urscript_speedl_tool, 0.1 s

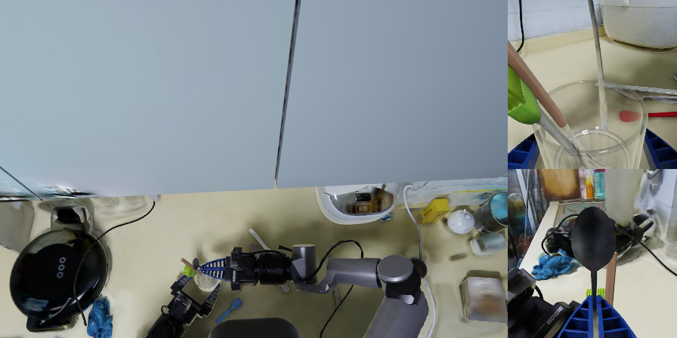R -138 1112 247, -99 15 3, 4 4 100, 3. L -145 1234 243, 57 11 82, 82 0 -57, 80. Camera 1315, 0 89 46, 100 0 0

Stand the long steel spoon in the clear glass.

speedl(in_tool([-0.043, 0.003, 0.007, 0.00, 0.00, 0.00]), a=5) # right
rq_move(255) # right
speedl(in_tool([0.000, 0.000, 0.000, 0.00, 0.00, 0.00]), a=5) # left
rq_move(74) # left
